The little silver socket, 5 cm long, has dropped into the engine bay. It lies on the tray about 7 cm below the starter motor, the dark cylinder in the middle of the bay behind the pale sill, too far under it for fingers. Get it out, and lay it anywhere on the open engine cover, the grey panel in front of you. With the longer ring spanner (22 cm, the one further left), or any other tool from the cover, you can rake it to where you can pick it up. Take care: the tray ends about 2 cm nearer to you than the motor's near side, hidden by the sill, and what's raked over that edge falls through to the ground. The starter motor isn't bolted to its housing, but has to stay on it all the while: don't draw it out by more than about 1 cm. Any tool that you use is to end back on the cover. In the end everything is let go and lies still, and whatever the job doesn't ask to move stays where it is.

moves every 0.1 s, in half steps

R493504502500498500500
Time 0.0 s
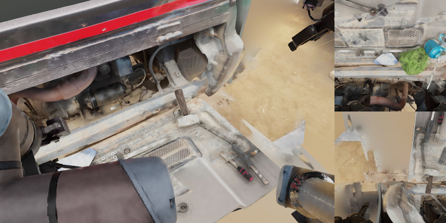C549 R597621410478588542412501452088 L434617322474585546413500451087

R473518508503492503500
R441538515503482506500
R401562519506470511500
R356588514509456514500
R313612501510444518500
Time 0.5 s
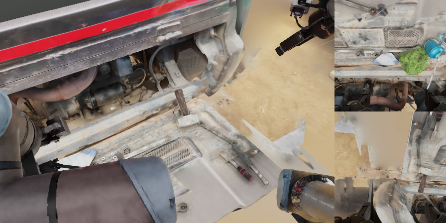C549 R587628413470586542418499443088 L434617322474585546413500451087

R273634473510434521500
R316610469507446518500
R294622434507442521500
R279632395506436523500
R321608406505448518500
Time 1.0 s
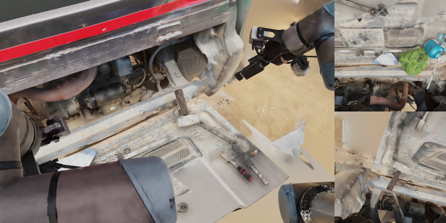C549 R559644408451581534437495422088 L434617322474585546413500451087

R307620361503440523500
R304628314502432524500
R346604340502446521500
R345612295500438523500
R394580342500454517500
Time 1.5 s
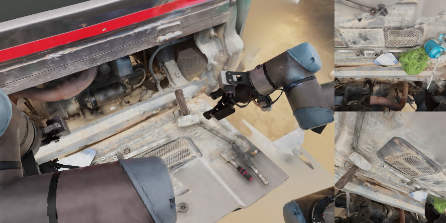C549 R529663383433573515468491406088 L434617322474585546413500451087

R393588300499448518500
R404592263499442521500
R427572302499452516500
R441574276497450517500
R461568273497450517500
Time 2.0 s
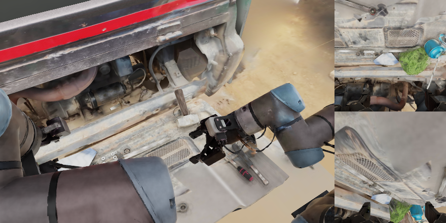C549 R515675353425566496495488401088 L434617322474585546413500451087

R476564271496450516500
R489554289496456516500
R500540336496466513500
R504526390497476509500
R504514435499486504500
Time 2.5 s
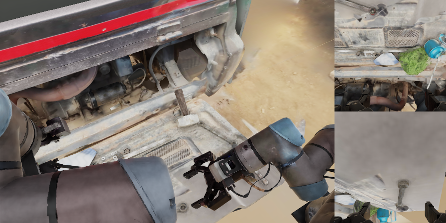C549 R513683325423561479516487402088 L434617322474585546413500451087

R502508466499492501500
R500504483
R500502492
R500500494
R500500497
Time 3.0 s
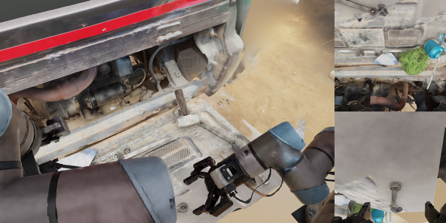C549 R514683322424560477519487403088 L434617322474585546413500451087

hold
hold
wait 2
R497506500500500500460
R496514499500502500460
R496514499500502500460
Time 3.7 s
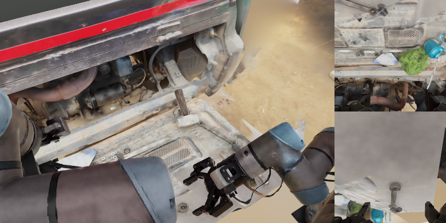C549 R513684322423560477519487403084 L434617322474585546413500451087

R494518497
R494520497500500500465
R493520499501500501481
R493520499501500501495
R494516497
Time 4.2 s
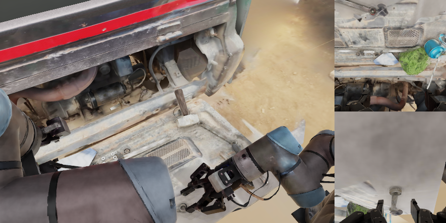C549 R512687321423560477519487403047 L434617322474585546413500451087

R494514497
R494514497
R496512499
R496512499
R496512499
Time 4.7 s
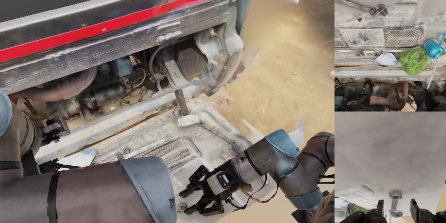C549 R512689321423560477519487403046 L434617322474585546413500451087

R496510499
R496510499
R497510500
R497508500
R497508500
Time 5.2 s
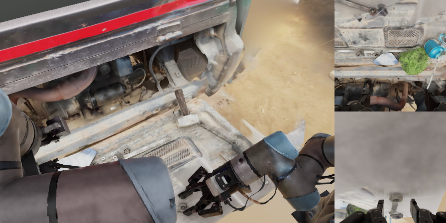C549 R511690321423560477519487403046 L434617322474585546413500451087

R497508500
R497508500
R499508499
R499508499
R499508499
